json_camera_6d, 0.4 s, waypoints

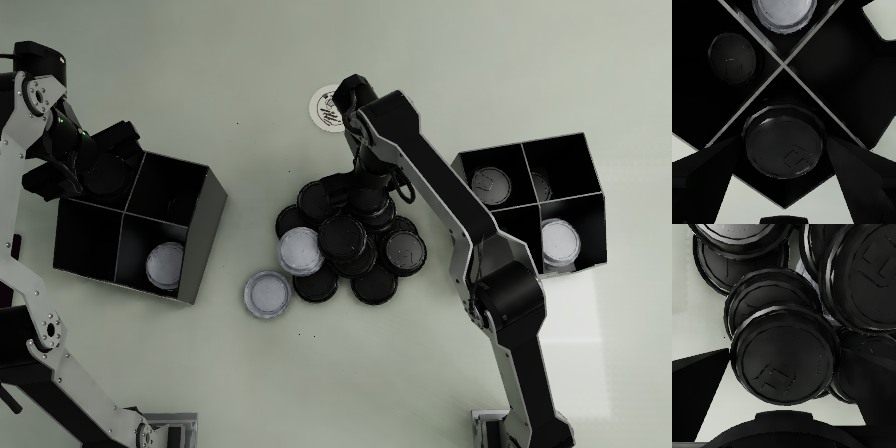R 51 -51 830, -7 34 94, -94 30 -18, 87. L -358 -74 757, 0 24 97, -86 49 -13, 80. Camera 856, 1 -23 -97
{"right": {"position": [0.051, -0.051, 0.830], "rotation": [0.345, 0.891, -0.294, -0.936, 0.302, -0.181], "gripper": 0.087}, "left": {"position": [-0.358, -0.074, 0.757], "rotation": [0.511, 0.834, -0.208, -0.860, 0.495, -0.128], "gripper": 0.080}}

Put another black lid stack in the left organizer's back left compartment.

{"right": {"position": [0.051, -0.051, 0.830], "rotation": [0.345, 0.892, -0.293, -0.936, 0.302, -0.181], "gripper": 0.071}, "left": {"position": [-0.358, -0.075, 0.755], "rotation": [0.510, 0.836, -0.204, -0.860, 0.494, -0.126], "gripper": 0.088}}
